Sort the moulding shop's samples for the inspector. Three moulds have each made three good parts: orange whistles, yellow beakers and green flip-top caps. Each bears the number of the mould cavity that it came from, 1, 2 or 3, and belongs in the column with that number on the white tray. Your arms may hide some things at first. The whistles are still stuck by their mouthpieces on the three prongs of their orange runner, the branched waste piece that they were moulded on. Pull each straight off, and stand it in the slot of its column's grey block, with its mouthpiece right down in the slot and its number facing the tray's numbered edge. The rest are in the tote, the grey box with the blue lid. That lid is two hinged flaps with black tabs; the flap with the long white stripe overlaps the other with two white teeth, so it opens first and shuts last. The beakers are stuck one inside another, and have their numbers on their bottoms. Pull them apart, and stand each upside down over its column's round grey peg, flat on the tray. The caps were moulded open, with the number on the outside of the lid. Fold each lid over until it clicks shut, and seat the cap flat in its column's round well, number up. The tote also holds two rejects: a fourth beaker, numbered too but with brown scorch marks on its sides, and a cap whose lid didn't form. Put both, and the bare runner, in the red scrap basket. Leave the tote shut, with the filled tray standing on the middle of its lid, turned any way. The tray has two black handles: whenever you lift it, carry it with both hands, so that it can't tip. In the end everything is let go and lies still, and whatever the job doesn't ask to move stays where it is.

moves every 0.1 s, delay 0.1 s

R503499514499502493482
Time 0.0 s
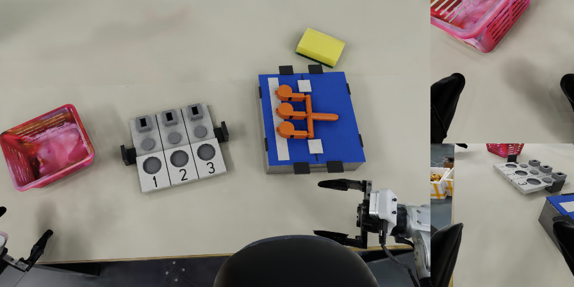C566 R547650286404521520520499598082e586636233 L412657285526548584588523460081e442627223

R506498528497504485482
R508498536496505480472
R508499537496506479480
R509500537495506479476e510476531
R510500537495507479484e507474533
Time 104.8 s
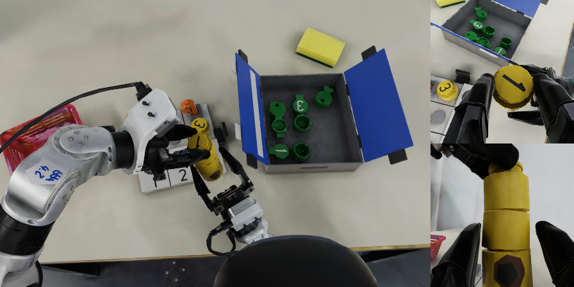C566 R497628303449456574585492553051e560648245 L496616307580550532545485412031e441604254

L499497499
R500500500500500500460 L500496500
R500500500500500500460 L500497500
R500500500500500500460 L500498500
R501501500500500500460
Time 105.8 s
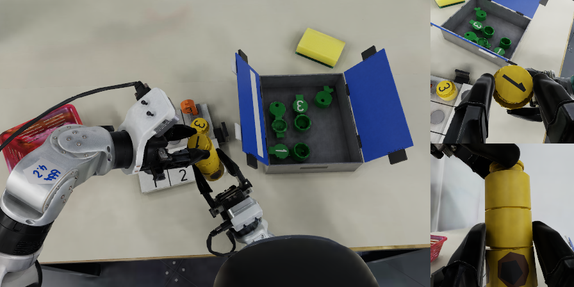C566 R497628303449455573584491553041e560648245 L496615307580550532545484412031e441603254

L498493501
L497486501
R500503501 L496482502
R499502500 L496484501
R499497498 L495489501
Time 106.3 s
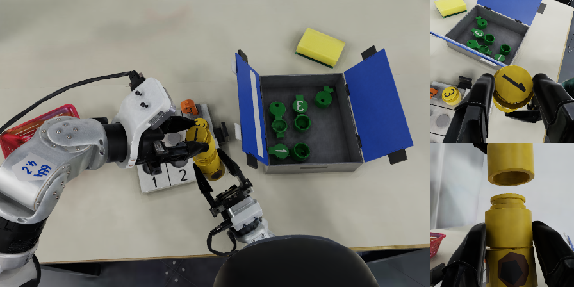C566 R497629303449456574584491553041e560648245 L495607307581548532544486411031e442600255

R499497498 L494489501
R499497499 L493488502
R499498499 L493487502
L493488504498498501490
L492490504498498502490
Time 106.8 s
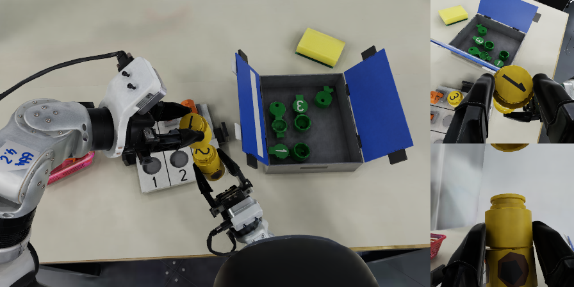C566 R497628303449456574584491553041e560648245 L494599307582548532543486411031e443596256

L486509509497493503490
L481528514497487504490
L481534515497486504490
L485528513500488503490
L484529514501487504490
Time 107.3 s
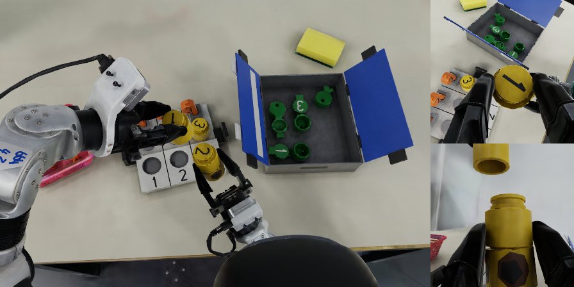C566 R497628303449456574584491553041e560648245 L486605311574552542556485419031e442598254

L483532514501486504490
L484531515501486504490
L484530516501486504490
L484529515501486504490
L485531514501486503490
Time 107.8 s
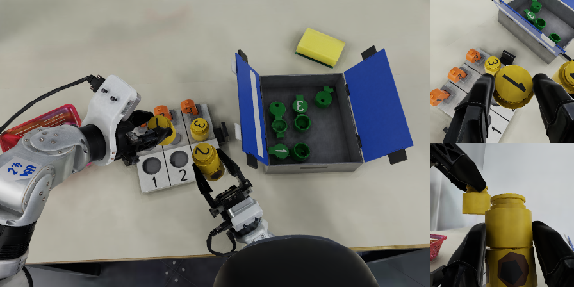C566 R497628303449456574584491553041e560648245 L478620317560557556574488433031e440603250

L485532515501485503490
L486529514501486503490
L486529515501486504490
L485532515500485505490
L485531514500486505490
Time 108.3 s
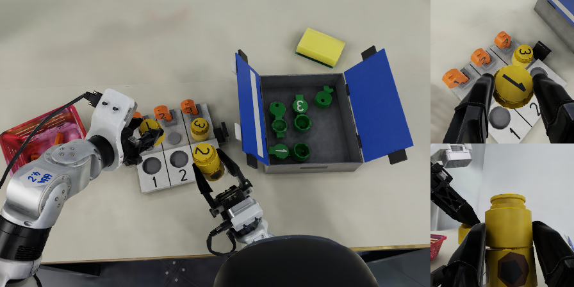C566 R497628303449456574584491553041e560648245 L471633322544559568587491451031e440610249

L485533512499486505490
L487530510499488505490
L489527508499489504490
L490523507499491504490
L493521504500494503490
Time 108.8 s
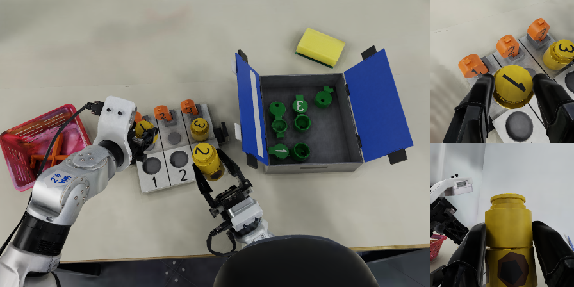C566 R497628303449456574584491553041e560648245 L465645327527561574595494470031e442617251

L496518501500497503490
L498515499
L499512499
L499512499
L500513499
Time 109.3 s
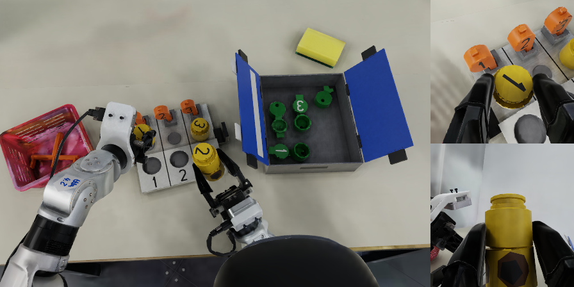C566 R497628303449456574584491553041e560648245 L463650328523561576596496474031e443620251

L501513499499500501490
L501511498
L501508498
L501505497
L501505497
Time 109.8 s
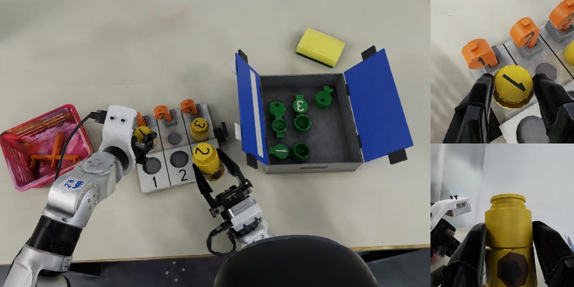C566 R497628303449456574584491553041e560648245 L463653328523561576597496474031e444621251

L501504497
L502503498
L502503498
L501502499
hold
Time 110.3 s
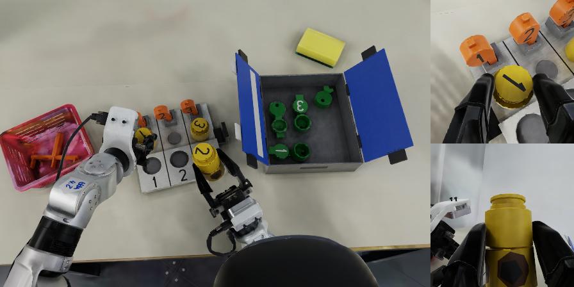C566 R497628303449456574584491553041e560648245 L463654327523562575596497474031e444621250

hold
hold
L501502500499504500490
L501505500498508500490
L499504500498506501490
L497501501
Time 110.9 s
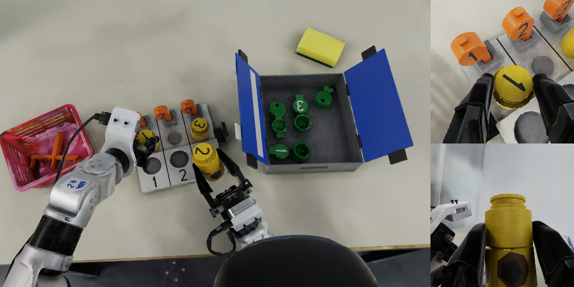C566 R497628303449456574584491553041e560648245 L464655327527563573595496468031e444621251

L498502501
L498504501
L498505501
L499507499
L498507498
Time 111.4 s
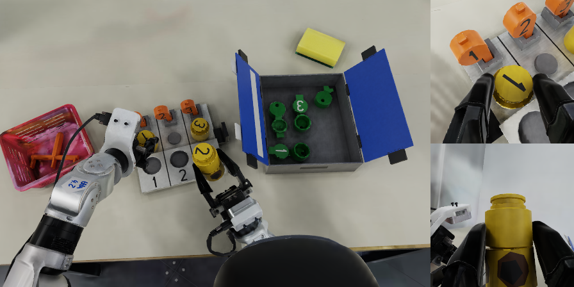C566 R497628303449456574584491553041e560648245 L464656328527563573594497467031e444621251

L499506498
L500505498
L499505498
L500505498
L500504498
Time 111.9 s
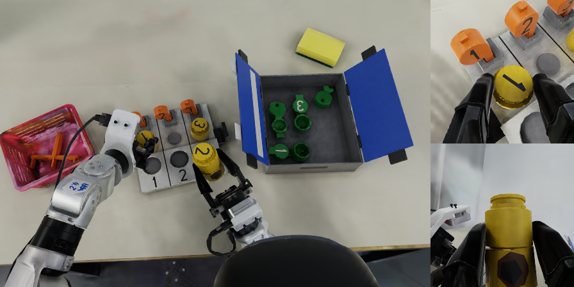C566 R497628303449456574584491553041e560648245 L464657328527562573594498467031e444622251

L500504498
L500503498
L499503498
L500503498
L500502498
L499502498499500500515
L500502498499500500515
L500501499499500500512
L500497503
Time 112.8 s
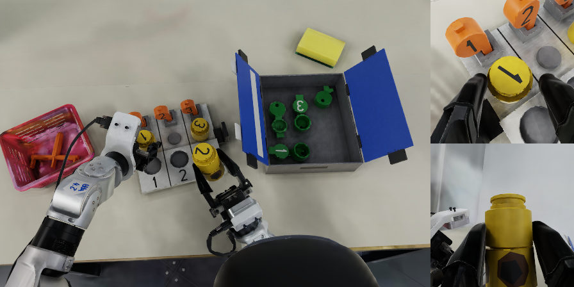C566 R497628303449456574584491553041e560648245 L464658327527564571594497467044e444622250

L500497502
L500497502
L500497502
L500497502
L500498501
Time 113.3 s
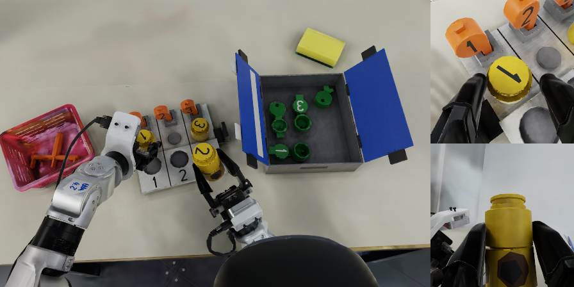C566 R497628303449456574584491553041e560648245 L464658327527565571594496467044e444622250

L499487498
L498475495
L504466489502505498500
L509465485502510496500
L516465481502516495500
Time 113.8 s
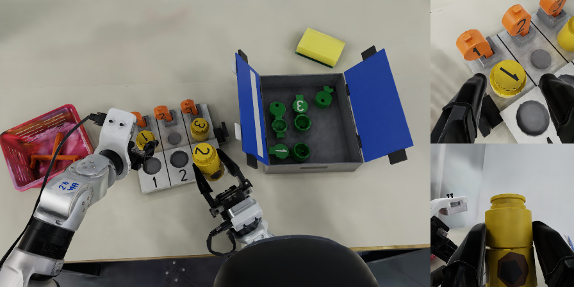C566 R497628303449456574584491553041e560648245 L464651324529564571593497464044e441618249

L521466478501519494500
L523466477501520494500
L522466476501520493500
L522466476501521493500
L522465476502521493500
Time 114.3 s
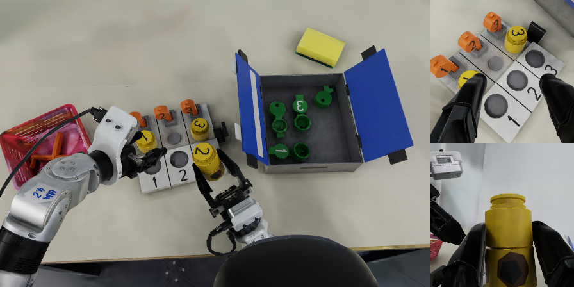C566 R497628303449456574584491553041e560648245 L473637316553560560579490440044e438609245

L522465477502521493500
L521463477503520494500
L520464477503520494500
L520465476502520494500
L517476485501514495500
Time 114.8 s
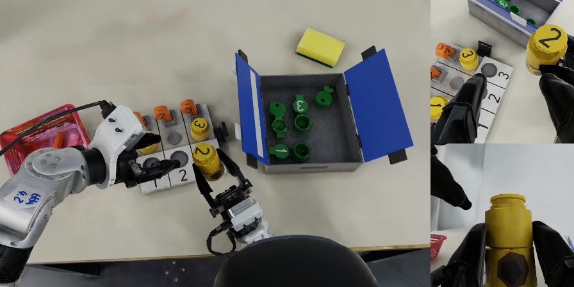C566 R497628303449456574584491553041e560648245 L483622306574553541555486418044e437603243

L511489493500508497500
L508499497499504499500
L507501499499502499500
L507501499500502499500
L507501500
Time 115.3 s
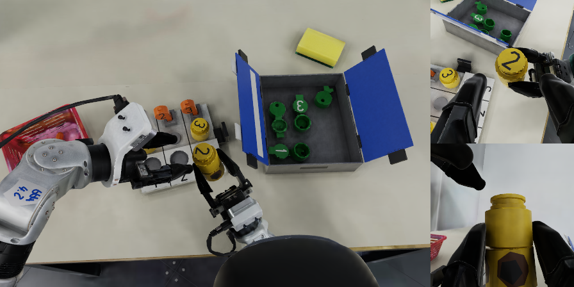C566 R497628303449456574584491553041e560648245 L490617303581549531543485411044e438602246

L504500500
hold
hold
hold
hold
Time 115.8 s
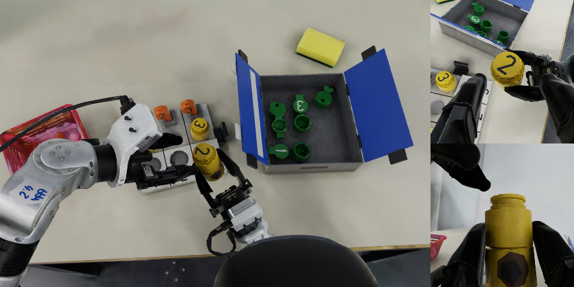C566 R497628303449456574584491553041e560648245 L491617303582549531543485411044e438603247

hold
L501503503497501498500
L502506505494501497500
L505509506494500498500
L507511506495500499500
L506507504
L505506504
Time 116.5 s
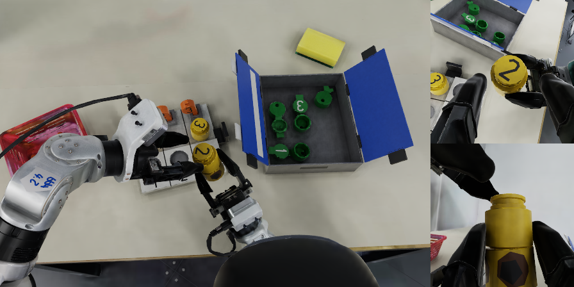C566 R497628303449456574584491553041e560648245 L494620305584547526541477412044e440606250

L505505503
L507505503
L507504503
L507503502
L507503502
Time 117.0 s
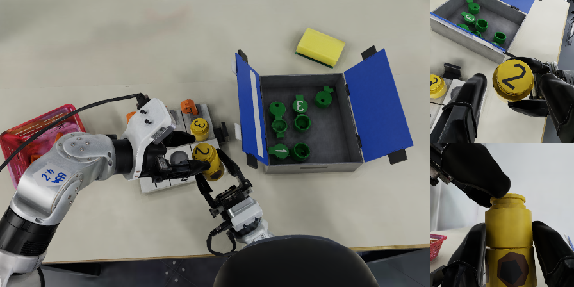C566 R497628303449456574584491553041e560648245 L496622306584548527541477412044e441607252

L506503501
L504502501
hold
L501499500501500500460
L501499500501500500460
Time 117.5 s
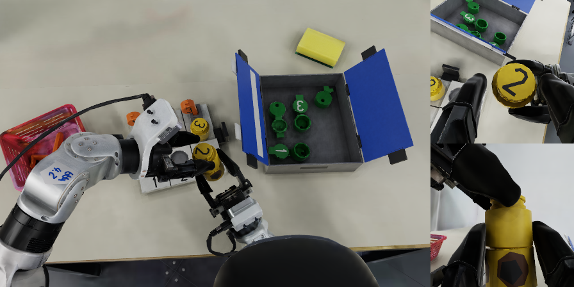C566 R497628303449456574584491553041e560648245 L497623306584548526541476412038e441608253

L501499501501500500470
L501499501501500500470
L500499501501500500470
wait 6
R500500500500500500514
R500500500500500500511
R500500500500500500509
hold
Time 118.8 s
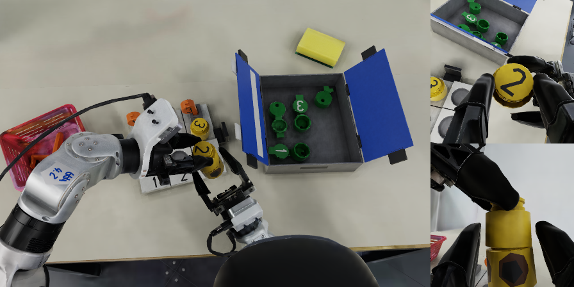C566 R497628303449455574584492553050e560648245 L497623307583548528542478412031e441608253

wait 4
L500495499501500501490
L499490499502500502490
L498486499503499502490
L497487500503499502490
L497487500503499502490
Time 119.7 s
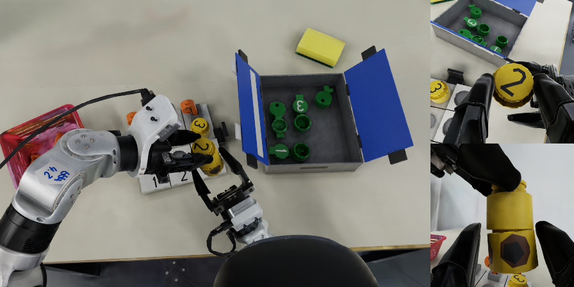C566 R497628303449456574584492553050e560648245 L497619307583548529542481411031e441606254

L497486500503499503490
L498492499
L498498499
L499502500
L499502500
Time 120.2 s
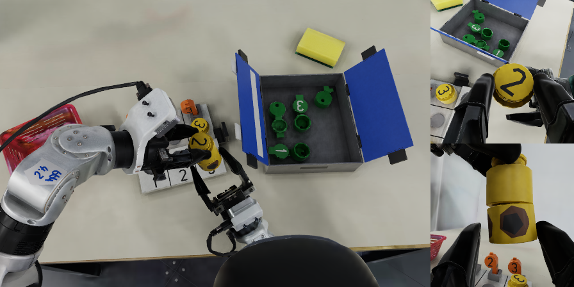C566 R497628303449456574584491553050e560648245 L496614306581549531543485411031e441604254

R500500500500500500460 L499502500
R500500500500500500460
R500500500500500500461
R500500500500500500460
R500500500500500500460
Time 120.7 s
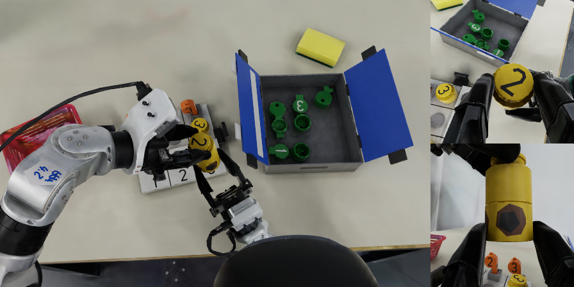C566 R497628303449456574584492553040e560648245 L496615306581549531543485411031e441604254

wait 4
L499494501
L497487501
L496482502
R501503501 L496479503
R502507502 L496477505
